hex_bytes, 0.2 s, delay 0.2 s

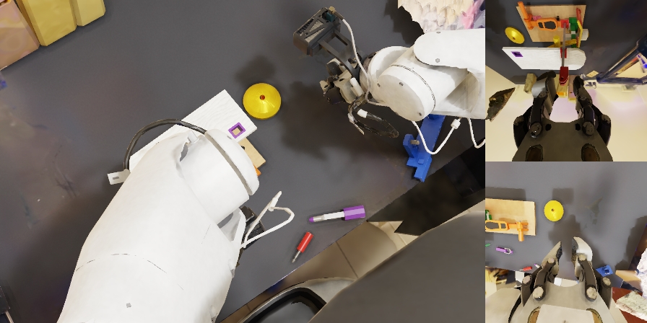R 147 824 367, -35 87 36, 72 0 70, 18. L -97 701 175, -22 93 28, -78 1 -63, 30. Camera 1001, 0 96 27, 100 0 0

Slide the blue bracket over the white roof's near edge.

6F18FE8377FC644756A507607F87EE86485A660BD2
